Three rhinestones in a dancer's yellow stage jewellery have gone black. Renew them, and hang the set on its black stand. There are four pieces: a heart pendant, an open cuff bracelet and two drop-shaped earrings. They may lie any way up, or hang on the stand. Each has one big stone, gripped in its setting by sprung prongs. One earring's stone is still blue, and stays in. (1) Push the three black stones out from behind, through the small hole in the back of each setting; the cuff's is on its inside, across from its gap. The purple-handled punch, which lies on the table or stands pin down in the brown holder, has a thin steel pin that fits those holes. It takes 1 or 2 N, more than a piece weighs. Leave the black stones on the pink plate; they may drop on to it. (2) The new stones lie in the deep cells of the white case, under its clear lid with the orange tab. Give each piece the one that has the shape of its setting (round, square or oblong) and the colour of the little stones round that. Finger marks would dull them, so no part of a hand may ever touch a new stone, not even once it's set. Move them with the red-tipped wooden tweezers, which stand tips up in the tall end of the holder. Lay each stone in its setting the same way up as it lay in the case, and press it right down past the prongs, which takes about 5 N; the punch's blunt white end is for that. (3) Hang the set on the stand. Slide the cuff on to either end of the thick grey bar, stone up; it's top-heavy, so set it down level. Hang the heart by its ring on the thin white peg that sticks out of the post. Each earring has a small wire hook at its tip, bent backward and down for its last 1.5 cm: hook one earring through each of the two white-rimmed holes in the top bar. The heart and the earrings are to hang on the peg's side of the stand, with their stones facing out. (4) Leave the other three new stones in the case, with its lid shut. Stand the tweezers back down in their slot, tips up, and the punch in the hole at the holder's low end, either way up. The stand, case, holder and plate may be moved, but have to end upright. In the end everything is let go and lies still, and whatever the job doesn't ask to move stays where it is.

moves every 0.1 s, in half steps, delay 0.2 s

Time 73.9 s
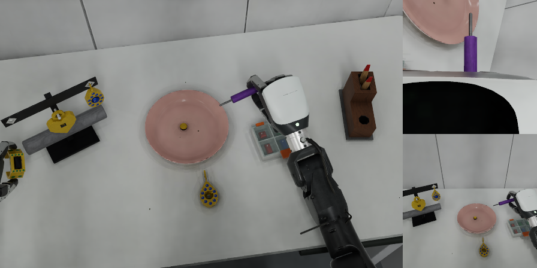C562 R532745405439561550467423554014e578753301 L401750363511582555508444582064e405737253

L522480487511516536490
L530480491511516534490
L537480494511518534490e473466494
L539480496511518532490e470462495
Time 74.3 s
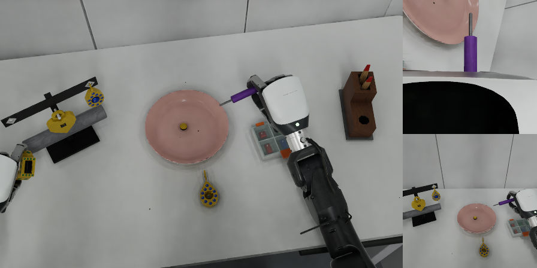C562 R532745405439561550467422554014e578753301 L406747361496579561531443576064e399732249

L537478498513518536490
L540472504515516535490
L547474507513516532490
L553476508513518532490e487480516
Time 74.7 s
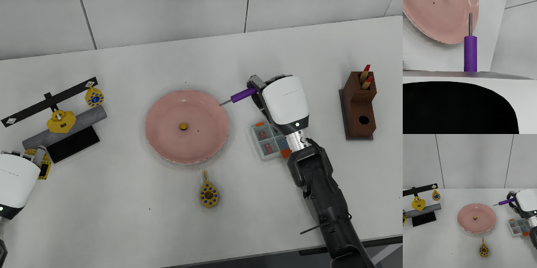C562 R532745405439561550467422554014e578753301 L413744361485572568553448567064e396728249

L555476511513518532490e489480520
L555474513515518533490
L558474515515518533490
L562474518513518530490
